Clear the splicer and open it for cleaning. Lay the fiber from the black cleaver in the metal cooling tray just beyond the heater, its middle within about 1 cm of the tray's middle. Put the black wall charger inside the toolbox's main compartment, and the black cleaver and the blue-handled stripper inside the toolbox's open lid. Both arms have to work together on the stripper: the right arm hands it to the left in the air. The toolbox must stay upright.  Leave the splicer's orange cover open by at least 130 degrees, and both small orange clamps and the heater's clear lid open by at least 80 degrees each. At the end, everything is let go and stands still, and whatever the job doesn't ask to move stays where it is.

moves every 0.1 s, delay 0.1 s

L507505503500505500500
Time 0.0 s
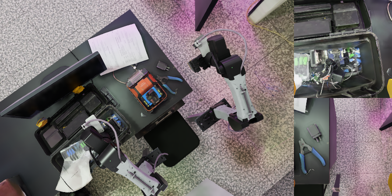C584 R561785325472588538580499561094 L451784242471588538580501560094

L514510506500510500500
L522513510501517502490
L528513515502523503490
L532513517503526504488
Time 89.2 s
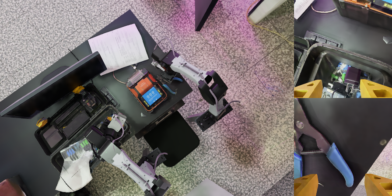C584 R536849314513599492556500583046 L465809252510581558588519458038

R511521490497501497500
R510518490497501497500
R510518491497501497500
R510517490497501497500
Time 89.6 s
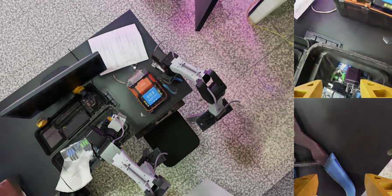C584 R536854314513599492556500583046 L465808252510581558588519457038

R511515490497501497500
R510511491497501497500
R509508492497501497500
R509506492497501497500
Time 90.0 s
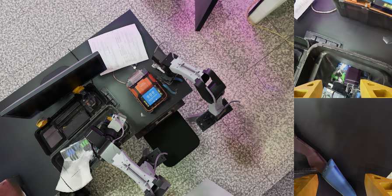C584 R536857314513599491556500583046 L465808252510581558588519457038

R509506492498501497500
R510506495498501497500
R511505497498501497500
R512504502
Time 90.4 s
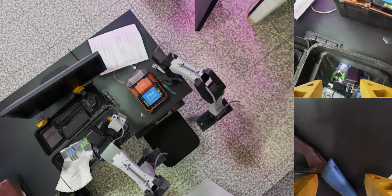C584 R537858313514599491556500583046 L465808252510581558588519457038

R514503506
R515503509
R516502511
R515501513
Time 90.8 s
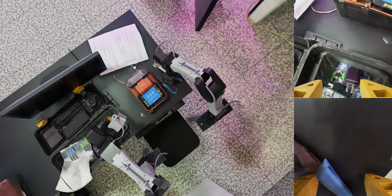C584 R538858314514598490556501583046 L465808252510581558588519457038

R515501515
R513500515
R512499514
R509499512
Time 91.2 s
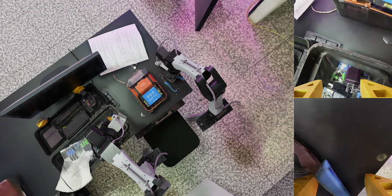C584 R541858317514598488556502583046 L465808252510581558588520457038

R508499509
R506499508
R506499508
R507499508
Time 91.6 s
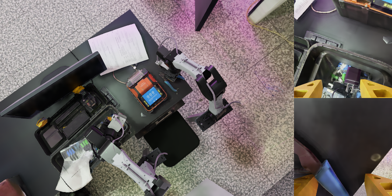C584 R542858318514598488556502583046 L465808252510581558588520457038

R506499507
R505495505
R501492502
R498488499
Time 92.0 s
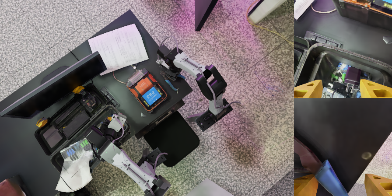C584 R543858319515598489556500583046 L465808252510581558588520457038

R495485498
R490482493499502502495
R485480489498505503495
R478479482496510503500
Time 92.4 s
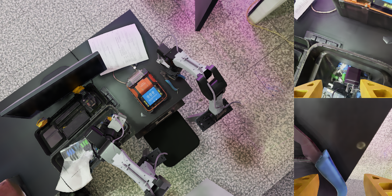C584 R544855319518598488557499582043 L465808252510581558588519457038

R472481476494514504500
R474486478494513504500
R477490478493513504500
R480493478493513503500
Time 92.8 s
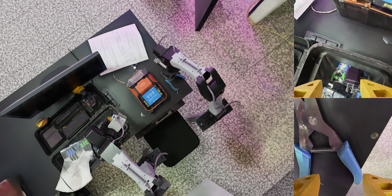C584 R539849316518597484564501577042 L465808252510581558588519457038

R480494479493512503500
R481494480493510504500
R483494482494509503500
R486495484494507503500
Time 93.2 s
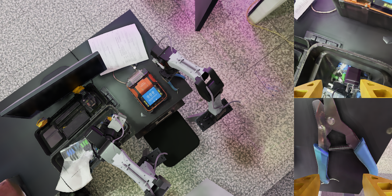C584 R535848312516597479571504570042 L465808252510581558588519457038

R486495484494506503500
R487495484494506503500
R486495483494506503500
R487495485495505503500
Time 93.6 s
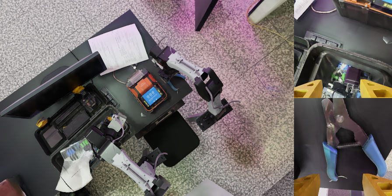C584 R534847311514596476574505567042 L465808252510581558588519457038

R489496486495504503500
R491497488496503502500
R491497489496502502500
R491498489496502503500
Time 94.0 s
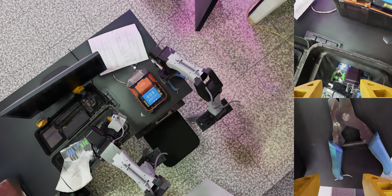C584 R533846310513596475576506565042 L465808252510581558588519457038

R492498490497501503500
R494498491497501502500
R496498494
R498498497
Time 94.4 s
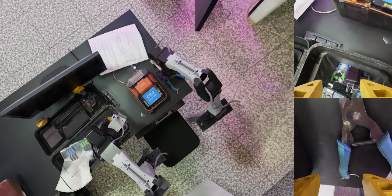C584 R531846308512595473577509564042 L465808252510581558588519457038

hold
hold
hold
hold
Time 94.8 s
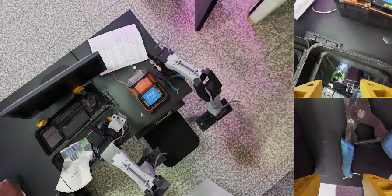C584 R530846307511595471577510563042 L465808252510581558588519457038

R501505501501501498500
R502511501502503496500
R504519500502504494500
R507525500502505492500
R509522499501504492500
R512521498500502492500
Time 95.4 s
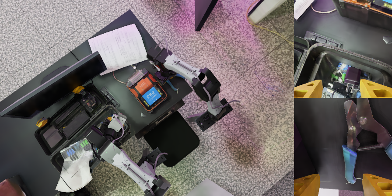C584 R529849307512595472580508560042 L465808252510581558588519457038

R510519498500501493500
R510521497499500494500
R511521497499500494500
R511517497499500495500
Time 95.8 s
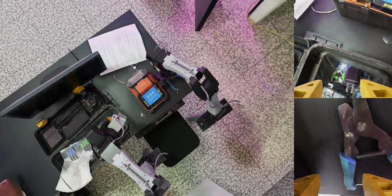C584 R530852307514595471581506558042 L465808252510581558588519457038

R511516497499499495500
R510516497499499495500
R510517497499499495500
R510516497499499495500
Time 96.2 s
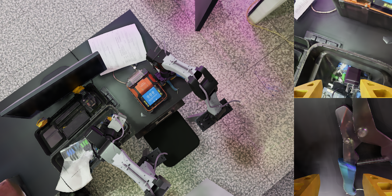C584 R530855306515594470581505558042 L465808252510581558588519457038

R510515497499499495500
R510513497499499496500
R510512497500499496500
R510510497500499496500
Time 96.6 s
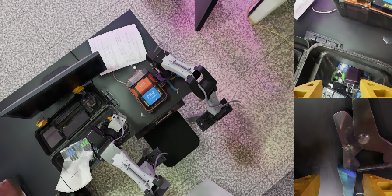C584 R530857306516594470581505558042 L465808252510581558588519457038

R510509497500499496500
R509509498500499496500
R509509498500499496500
R507507499500499497500
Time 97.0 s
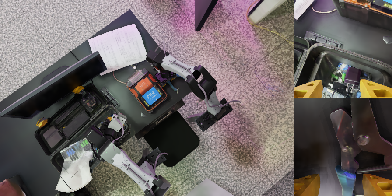C584 R531857306517594469581505558042 L465808252510581558588519457038

R505505499
R503503500500500499460
R503503500500500499460
R501503499499500500482
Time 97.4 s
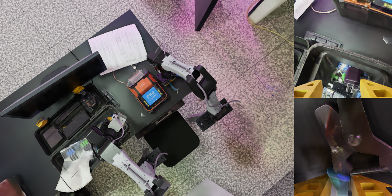C584 R533858306519594470581502559018 L465808252510581558588519457038

R501502499499500500483
R501502499499500500483
R501502499499500500483
R501502499
R501502499
R501502499
R501502499
R501502499
R501502499
R501502499
R501502499
R501502499
R501502499
R501502499
R501502499
R501502499
R498499501500500501490 L508498501504496502500
R496495503501500502490 L516497503507491504500
R494486505503500504490 L530496501510485504500
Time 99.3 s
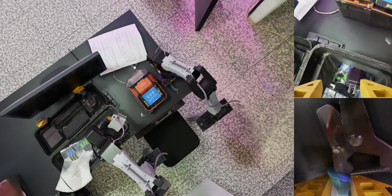C584 R533858306519594470581502559017 L465808253507579561588523459038

R491477508505500506490 L539497499511480501500
R489463510507501508490 L540502495510476498500
R485450514510501511490 L537506493509472496500
R485450514510501511490 L519509493504475495500
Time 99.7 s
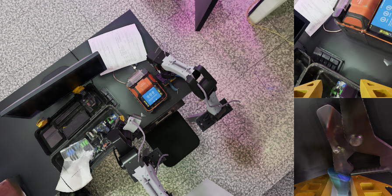C584 R532857306519594471581502559017 L481804254496567574589537472038

R485444514510505515490 L509510492503473496500
R489441510508508516490 L507512493503473498500
R491438507507510517490 L512510492505475499500
R491435507506511519490 L508505493507472501500
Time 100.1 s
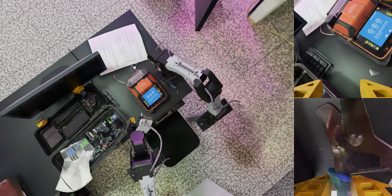C584 R530846308510597477582506557017 L492806253488564576593535485038

R491433506506512519490 L505503494508470503500
R491435505505512519490 L502502494509469504500
R487435498504512519490 L499502496511468505500
R485436491503511519490 L500500500513468506500
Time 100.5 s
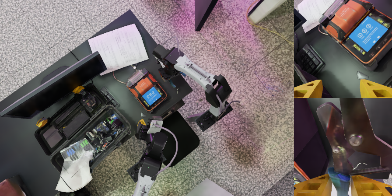C584 R529832308495598480586515549017 L502807252477561576593536499038

R484437487502511519490 L502496501516470506500
R480444479500509517490 L504491505519472505500
R475451470499507514490 L509484510524474502500
R472457463497506513490 L514481514526476500500
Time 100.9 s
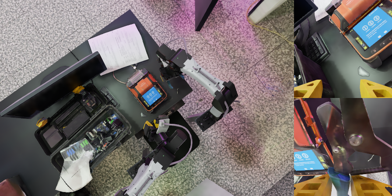C584 R526821304482597481588525540017 L507812251456556570587546518038

R480463474498505511490 L509481511523482498500
R480465475498505510490 L507482511523486496500
R476467473499504510490 L507482510521489495500
R471467467498503511490 L510486511518491498500
